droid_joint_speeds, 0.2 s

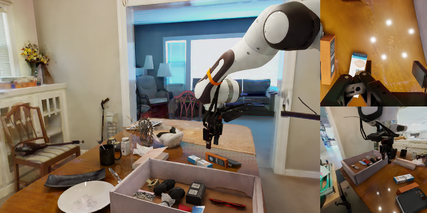R joints -25 16 -19 -116 9 134 -36, 439 -412 165, 1 0 -100, 24 97 0, 65. Camera 197 548 539, 47 -86 -19, -88 -48 -1

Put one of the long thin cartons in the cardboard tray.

[-0.06, 0.31, 0.01, 0.39, 0.11, -0.08, 0.06, 0.27]
